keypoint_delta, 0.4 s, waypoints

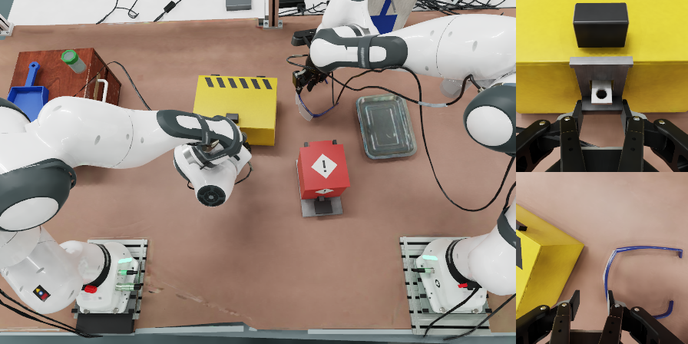R 116 913 605, -25 96 -10, 89 27 38, 42. L -127 957 438, 5 67 74, 100 1 -8, 45. Camera 1038, -4 95 32, 100 5 0

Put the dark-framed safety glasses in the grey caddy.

R498548499496500500505502501 L500472512457538457537539450
